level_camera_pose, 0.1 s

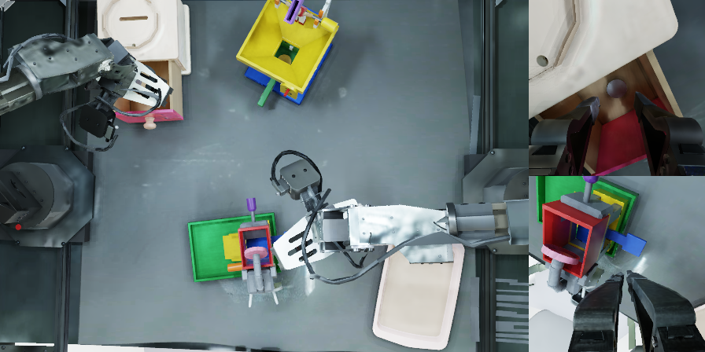R 37 724 -79, -31 94 -15, 84 35 42, 0. L -249 803 207, 1 100 0, 89 -1 -47, 38. Camera 876, -3 100 5, 100 3 0
R509681230469594485584535542000 L438701302501600500589499453038

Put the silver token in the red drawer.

R509681230469594485584534542000 L437701301501600500589499454043
